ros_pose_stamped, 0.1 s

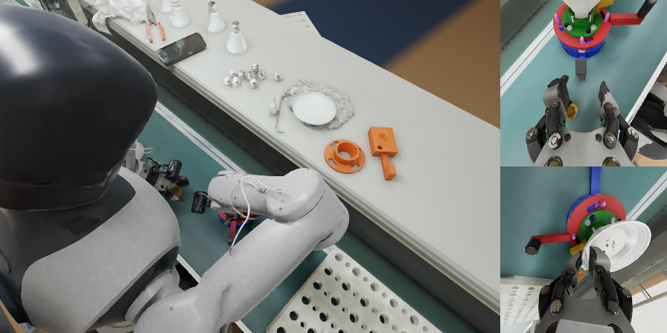R 319 -24 145, 18 17 -97, 79 56 24, 12. L 247 161 110, 46 -64 -62, -82 -58 0, 51. Camera 64 -334 1065, 38 35 -85, 68 -74 0
right_pose: {position: {x: 0.3193, y: -0.0237, z: 0.1445}, orientation: {x: 0.456, y: 0.882, z: 0.116, w: 0.041}}
right_gripper: {position: 0.0124}
left_pose: {position: {x: 0.2467, y: 0.1613, z: 0.1098}, orientation: {x: 0.798, y: -0.413, z: 0.390, w: 0.200}}
left_gripper: {position: 0.0513}

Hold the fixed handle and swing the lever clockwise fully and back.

right_pose: {position: {x: 0.3199, y: -0.0241, z: 0.1446}, orientation: {x: 0.454, y: 0.883, z: 0.111, w: 0.048}}
right_gripper: {position: 0.0000}
left_pose: {position: {x: 0.2466, y: 0.1613, z: 0.1097}, orientation: {x: 0.799, y: -0.413, z: 0.389, w: 0.201}}
left_gripper: {position: 0.0523}
